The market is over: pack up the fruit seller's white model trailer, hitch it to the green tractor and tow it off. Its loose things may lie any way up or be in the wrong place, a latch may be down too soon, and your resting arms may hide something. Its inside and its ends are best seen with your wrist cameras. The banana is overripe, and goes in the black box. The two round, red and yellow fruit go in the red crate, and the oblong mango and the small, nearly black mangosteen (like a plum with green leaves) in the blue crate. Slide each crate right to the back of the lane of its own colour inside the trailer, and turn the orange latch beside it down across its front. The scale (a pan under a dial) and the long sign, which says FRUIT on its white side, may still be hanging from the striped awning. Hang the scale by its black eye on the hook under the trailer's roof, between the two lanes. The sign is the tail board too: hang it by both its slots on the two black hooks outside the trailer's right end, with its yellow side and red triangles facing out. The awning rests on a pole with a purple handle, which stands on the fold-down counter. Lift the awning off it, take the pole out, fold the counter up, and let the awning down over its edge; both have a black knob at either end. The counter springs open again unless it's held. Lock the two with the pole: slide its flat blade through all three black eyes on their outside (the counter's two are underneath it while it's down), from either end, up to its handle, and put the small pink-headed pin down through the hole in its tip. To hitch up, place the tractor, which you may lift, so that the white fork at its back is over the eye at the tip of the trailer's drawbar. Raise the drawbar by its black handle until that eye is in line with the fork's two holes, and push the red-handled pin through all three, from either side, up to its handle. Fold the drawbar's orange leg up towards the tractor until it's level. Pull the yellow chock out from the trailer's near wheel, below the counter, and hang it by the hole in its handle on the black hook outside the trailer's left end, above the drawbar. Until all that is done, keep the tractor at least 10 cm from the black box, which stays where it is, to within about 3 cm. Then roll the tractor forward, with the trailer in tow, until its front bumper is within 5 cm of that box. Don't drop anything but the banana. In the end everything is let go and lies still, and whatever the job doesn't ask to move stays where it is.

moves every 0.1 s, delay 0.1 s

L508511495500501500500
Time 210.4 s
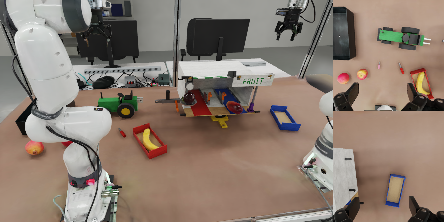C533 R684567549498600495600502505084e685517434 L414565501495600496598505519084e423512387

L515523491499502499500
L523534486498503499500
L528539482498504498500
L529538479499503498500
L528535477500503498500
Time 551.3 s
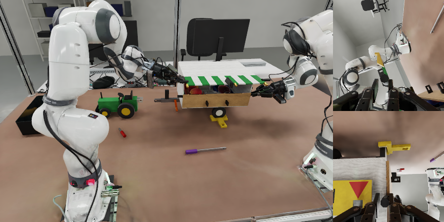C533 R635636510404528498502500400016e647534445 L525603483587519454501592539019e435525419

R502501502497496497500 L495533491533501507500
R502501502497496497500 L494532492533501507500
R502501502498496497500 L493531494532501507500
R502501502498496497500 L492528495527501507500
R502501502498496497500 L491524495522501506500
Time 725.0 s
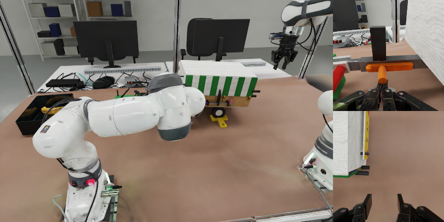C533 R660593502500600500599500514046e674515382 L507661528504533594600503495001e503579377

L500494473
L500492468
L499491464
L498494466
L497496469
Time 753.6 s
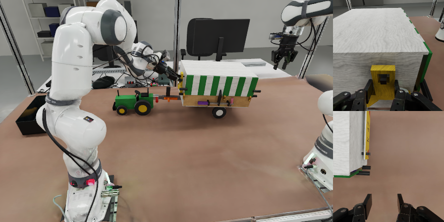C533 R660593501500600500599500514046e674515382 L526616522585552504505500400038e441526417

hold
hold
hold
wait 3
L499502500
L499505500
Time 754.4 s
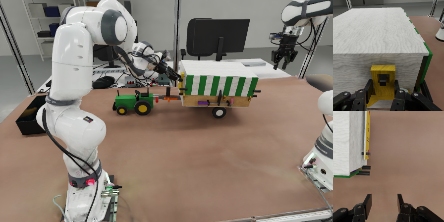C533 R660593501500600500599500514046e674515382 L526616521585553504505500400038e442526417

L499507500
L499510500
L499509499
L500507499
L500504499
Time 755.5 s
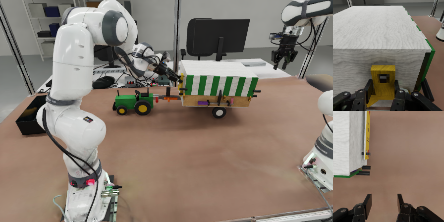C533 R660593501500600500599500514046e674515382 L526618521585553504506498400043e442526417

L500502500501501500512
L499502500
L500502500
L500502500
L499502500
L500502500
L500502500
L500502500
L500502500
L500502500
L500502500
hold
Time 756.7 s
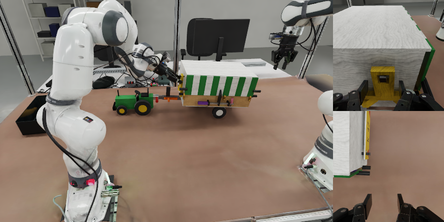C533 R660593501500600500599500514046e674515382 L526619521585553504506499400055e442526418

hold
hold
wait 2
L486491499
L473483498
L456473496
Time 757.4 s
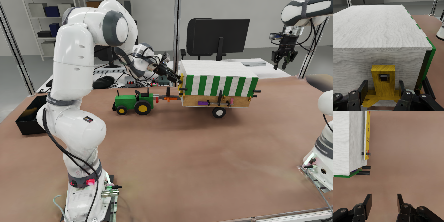C533 R660593501500600500599500514046e674515382 L525619523585553505506500400055e441526417

L444464492499500499500
L446471488495495500500
L453481485490490500500
L465495483484484501500
L473503483481481501500
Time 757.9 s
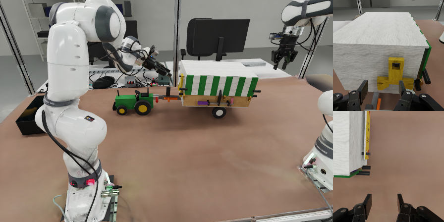C533 R660593501500600500599500514046e674515382 L508609526586551510515495401055e436522413

L474508487479477501500
L474508490478474500500
L474506492478473499500
L474505492478473498500
L475504492479473498506
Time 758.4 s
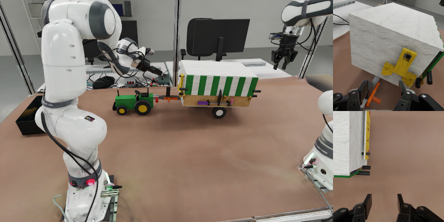C533 R660593501500600500599500514046e674515382 L498614527580556522544471415055e433520409

L476504492480474498506
L478504492481475498506
L479503492481476498500
L480503492482478498500
L480503492484479499500
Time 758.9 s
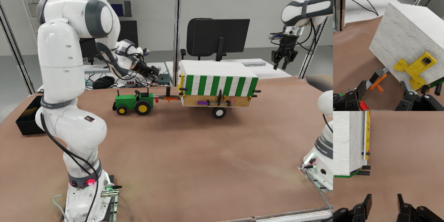C533 R660593501500600500599500514046e674515382 L490617529572561533566453441061e432519407

L480503492484480499500
L480504491484480500500
L480504490484481500500
L480504490484481500500
L480503490485481500505
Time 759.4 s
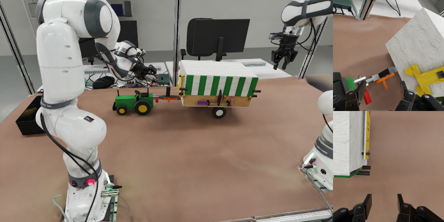C533 R660593501500600500599500514046e674515382 L484620531564566538577443469061e432518406

L480503491485482500505
L481503490486483500505
L482503491486483500500
L481504491486482500500
L481504492485481500500
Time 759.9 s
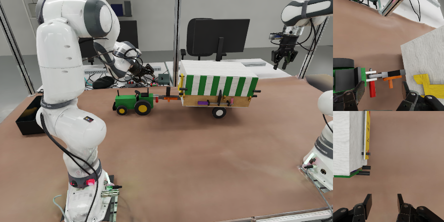C533 R660593501500600500599500514046e674515382 L478623532556572540580440498067e432518406

L480505492484480500500
L479506493484480500500
L478507494484479500500
L478509495483479501500
L479510496483478501505
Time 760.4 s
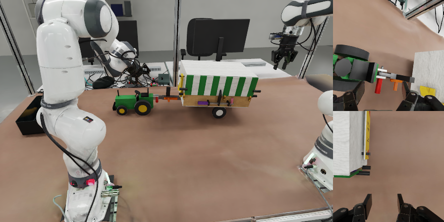C533 R660593501500600500599500514046e674515382 L470625532547580538575441530067e432518406

L480511498483478501505
L480512499484479500506
L481512500484479500500
L480512502483479500500
L480512503482478500500
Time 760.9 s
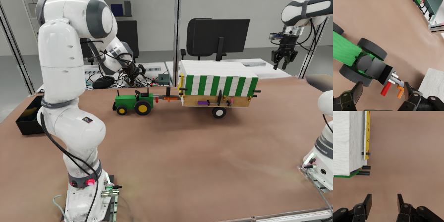C533 R660593501500600500599500514046e674515382 L463629532538586533562450560073e433519408

L479512504481477500500
L478512504481476500500
L477514505480475501500
L476515505479474501500
L475515505478473501506e504513523
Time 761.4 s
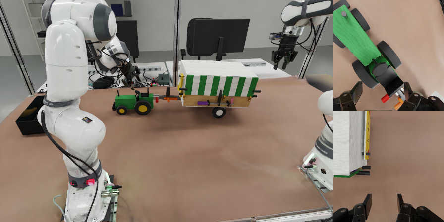C533 R660593501500600500599500514046e674515382 L455634534532592522538466586073e434522413

L474516506478473502506e503515525
L472516506478473502507
L472516506479473501500
L475514505481476501500
L477513504483479502500
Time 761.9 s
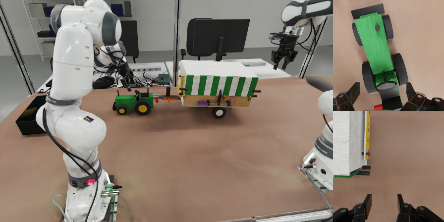C533 R660593501500600500599500514046e674515382 L447639536529595507507490599080e436527421

L483508502488486503500
L488504501493492503500
L492501499495496503500
L494500497496497503500
L494499496497498502500
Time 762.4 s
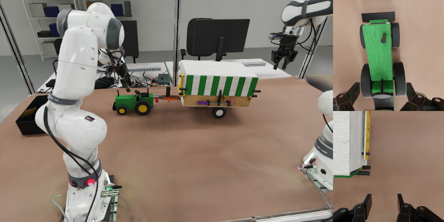C533 R660593501500600500599500514046e674515382 L444641537528596503497498600080e436530425

L493499496497498503500
L493500496497498503500
L493500496497498503500
L493500496497498503500
L493500496497498503500
L493500496497498503500
L494500496497498502500
L495499497
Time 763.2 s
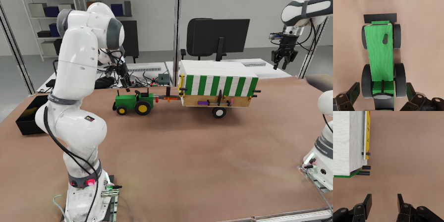C533 R660593501500600500599500514046e674515382 L444641537526596501495500600080e436530426

L496500499
L497500499
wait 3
L502509499
L505518498
L508526498
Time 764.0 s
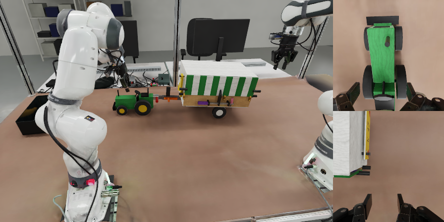C533 R660593501500600500599500514046e674515382 L443642536526597500495501600080e437531426

L511532499
L514534500502498499500
L515534500502498498500
L515531499502498498500
L513527499503498498500
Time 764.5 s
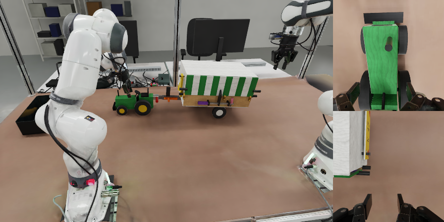C533 R660593501500600500599500514046e674515382 L445654535524597498494503600080e439535430

L510517499503498498500
L508509499503499498500
L506503499503499497500
L506500499503499497500
L506500499503499497500
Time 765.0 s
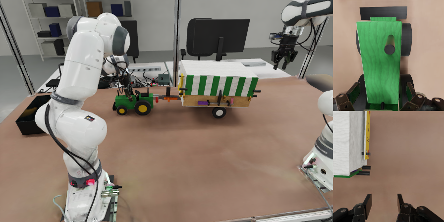C533 R660593501500600500599500514046e674515382 L446659535524597499493503600080e440537431

L506500499503500497500
L506500499503500497500
L506500499503500497500
L506500499503500497500
L506500499503500497500
L505500498502500498500
L503500497
L502498497
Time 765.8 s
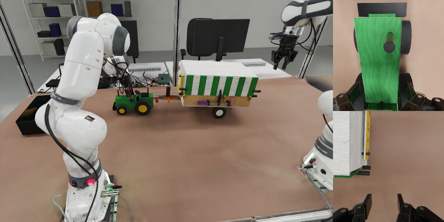C533 R660593501500600500599500514046e674515382 L448659536525597500492502600080e440537431

L502497497
L502497498
L502497498
L502496498
L502496498
L501497498
L501497498
L502496498
L502497498
L502497498
L502497498
L501496498
L501497498
L501497497
L501497497
L501497497
L502496498
L502496498
L501496498
L501497498
L501498498
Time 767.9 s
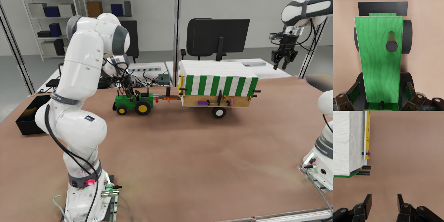C533 R660593501500600500599500514046e674515382 L448659536526597501492501600080e440536431

L501499498
hold
hold
hold
hold
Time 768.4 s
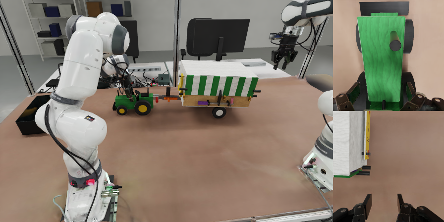C533 R660593501500600500599500514046e674515382 L448659535526597501492501600080e440536431

hold
L500500501500500500460
L500500501500500500460
L500500501500500500460
L500500501500500500460
L500500500500500500460
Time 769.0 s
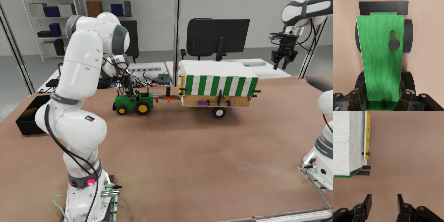C533 R660593501500600500599500514046e674515382 L448659535526597501492501600055e440536431

L500500500500500500460
L500500500500500500460
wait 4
L496500499
L492500499
L486500498
L481500498
L470500497
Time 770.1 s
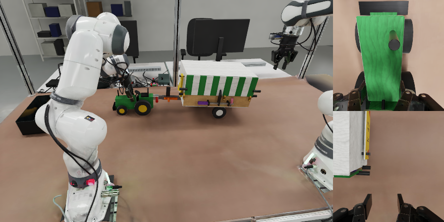C533 R660593501500600500599500514046e674515382 L448659535526596501492501600055e439536431

L460500496
L452500496
L449500495
L449500495
L452500496
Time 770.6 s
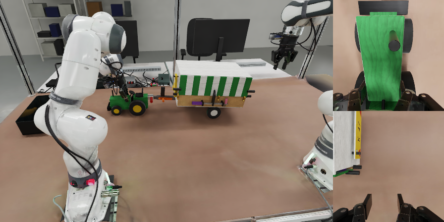C533 R660593501500600500599500514046e674515382 L435659534527596501492501600055e436535431

L456500496
L458500496
L460500497
L460500497
L460499497
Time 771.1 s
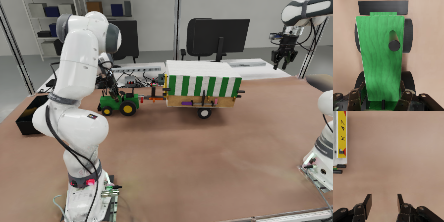C533 R660593501500600500599500514046e674515382 L421659533527596502491500600055e431535432

L458499498
L457500498
L457500498499503501490
L456499499499503501490
L456500499499503501490
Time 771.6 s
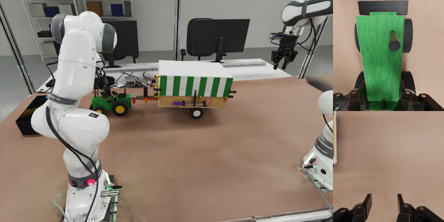C533 R660593501500600500599500514046e674515382 L408659532527596503490500599055e427535432

L457500500499503501490
L457499500499504501490
L460499501499504501490
L463499502499504501490
L468499502499504501490
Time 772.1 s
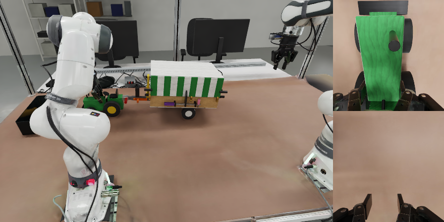C533 R660593501500600500599500514046e674515382 L395659530527596503489500599055e423536434

L472499503499504501490
L475499503499504501490
L476499504499504502490
L481499504499504502490
L485499505499504502490
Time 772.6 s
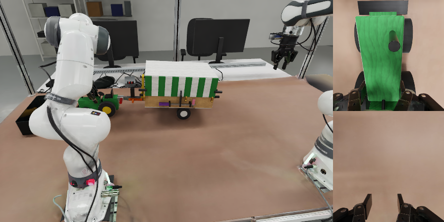C533 R660593501500600500599500514046e674515382 L389659530527596503489500599055e420538435

L487499505499504502490
L489499505499504502490
L489499505499504502490
L489499505499504502490
L489499505499504502490
L489499505499504502490
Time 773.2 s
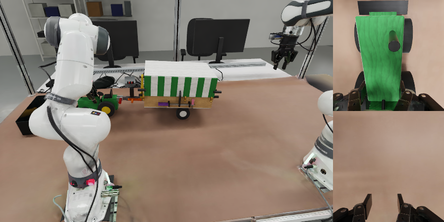C533 R660593501500600500599500514046e674515382 L388659530527596502490500599055e420538435

L489499505499503502490
L490499503
L491499502
L494499501
L496499501
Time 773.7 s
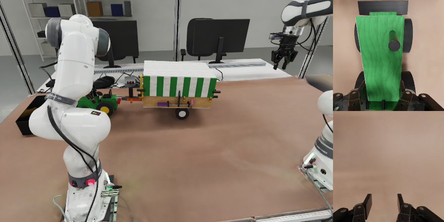C533 R660593501500600500599500514046e674515382 L386659531527596501493500600055e420539436

L498499502
L499499502
L499499502
L499499502
L499499502
L499499501
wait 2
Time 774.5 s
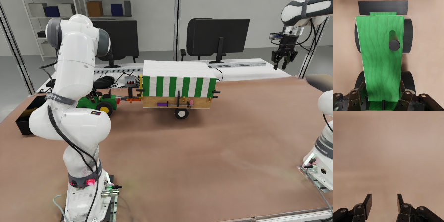C533 R660593501500600500599500514046e674515382 L386659531526597501494501600055e420540437

hold
hold
L499499501500498500527
L500499501500498500527
L500499501500498500527
L501500500500498500520
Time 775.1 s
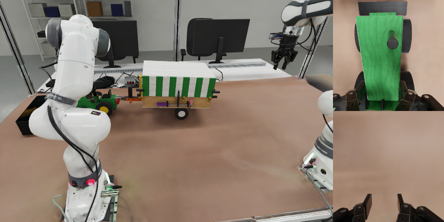C533 R660593501500600500599500514046e674515382 L385658532525597502494500600072e420540437

L501504496499498499508
L502506493
L502506493
L502506493
L503506493
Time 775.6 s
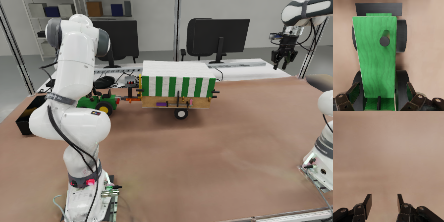C533 R660593501500600500599500514046e674515382 L385657533525597502494499600081e420540437

L503506493
L503506493
L503506493
L500496493
L497485492
L494472493
